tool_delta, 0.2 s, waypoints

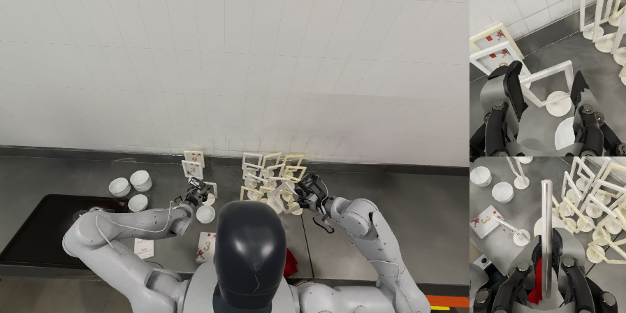R 272 708 406, -55 56 62, 75 1 66, 11. L -131 881 547, 32 27 91, 90 23 -38, 51. Camera 1157, 3 76 65, 100 -3 0

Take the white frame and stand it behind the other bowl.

R538468555505504496489 L540506494495502511501
